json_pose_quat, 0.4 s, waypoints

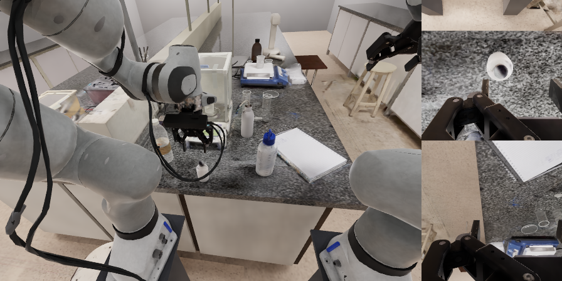R 353 -357 404, 49 1 -87, 3 100 3, 88. L 258 187 154, -13 1 -99, 0 100 1, 70. Camera -234 18 629, 75 16 -65, 15 -99 -7
{"right": {"position": [0.353, -0.357, 0.404], "rotation": [0.251, 0.016, 0.968, 0.010], "gripper": 0.088}, "left": {"position": [0.258, 0.187, 0.154], "rotation": [0.064, 0.000, -0.998, -0.003], "gripper": 0.070}}

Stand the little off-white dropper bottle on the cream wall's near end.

{"left": {"position": [0.251, 0.169, 0.107], "rotation": [0.089, 0.000, -0.996, -0.001]}}
